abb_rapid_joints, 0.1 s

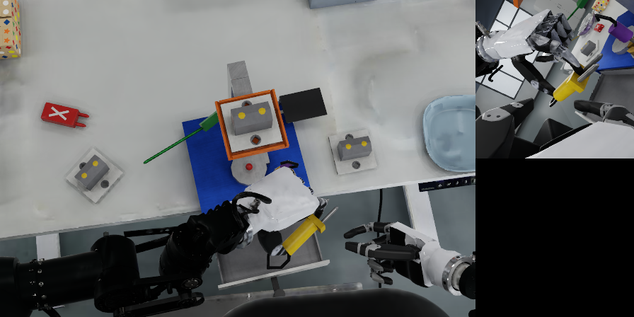R joints 52 -60 -19 116 8 -14 10, 265 -140 159, 26 97 -1, 48 -14 -87, 40, tips -15 114 193, -15 180 201, -26 128 150, -48 134 144, -69 139 137. L joints -51 12 -12 -101 104 -21 30, 284 -71 139, -41 -40 -82, 67 -74 3, 68, tips 57 111 194, 58 200 201, 60 136 146, 80 139 136, 101 145 128. Camera 95 35 1181, 29 -1 -96, -5 -100 0
T_ROB_R: MoveAbsJ [52.3,-59.7,-18.5,115.6,8.0,-13.8,9.9], vmax, fine, tool0;
T_ROB_R: g_MoveTo 40.1;
T_ROB_R: Set_thumb [-14.8,114.3,192.8];
T_ROB_R: Set_index [-15.4,179.9,200.9];
T_ROB_R: Set_middle [-26.3,127.7,149.8];
T_ROB_R: Set_ring [-47.8,134.2,143.6];
T_ROB_R: Set_little [-68.8,139.5,137.5];
T_ROB_L: MoveAbsJ [-51.2,11.6,-12.3,-100.6,104.0,-21.3,30.0], vmax, fine, tool0;
T_ROB_L: g_MoveTo 68.5;
T_ROB_L: Set_thumb [57.0,111.5,193.8];
T_ROB_L: Set_index [58.3,199.7,201.0];
T_ROB_L: Set_middle [59.8,135.5,146.3];
T_ROB_L: Set_ring [79.8,139.4,136.4];
T_ROB_L: Set_little [100.7,144.7,128.5];

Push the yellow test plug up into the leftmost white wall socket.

T_ROB_R: MoveAbsJ [49.0,-57.3,-17.3,116.4,15.6,-14.8,11.6], vmax, fine, tool0;
T_ROB_R: g_MoveTo 38.6;
T_ROB_L: MoveAbsJ [-49.7,11.3,-14.0,-100.7,105.4,-22.8,29.6], vmax, fine, tool0;
T_ROB_L: g_MoveTo 50.9;
T_ROB_L: Set_thumb [57.0,111.2,193.8];
